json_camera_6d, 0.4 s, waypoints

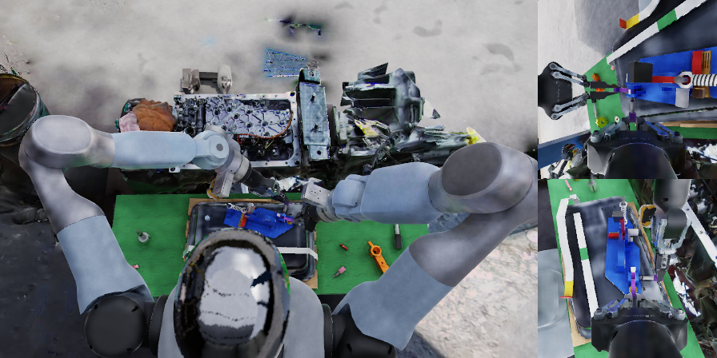R 73 117 1154, -38 25 89, 28 -88 37, 8. L 49 64 1184, 67 46 58, -69 9 72, 12. Camera 1726, 1 -38 -92
{"right": {"position": [0.073, 0.117, 1.154], "rotation": [-0.882, -0.390, -0.263, 0.281, -0.885, 0.372], "gripper": 0.008}, "left": {"position": [0.049, 0.064, 1.184], "rotation": [-0.280, 0.886, -0.370, -0.686, 0.086, 0.723], "gripper": 0.012}}

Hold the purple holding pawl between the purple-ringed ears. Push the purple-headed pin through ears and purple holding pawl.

{"right": {"position": [0.073, 0.117, 1.154], "rotation": [-0.882, -0.391, -0.265, 0.281, -0.885, 0.372], "gripper": 0.000}, "left": {"position": [0.045, 0.072, 1.183], "rotation": [-0.283, 0.884, -0.373, -0.689, 0.083, 0.720], "gripper": 0.000}}
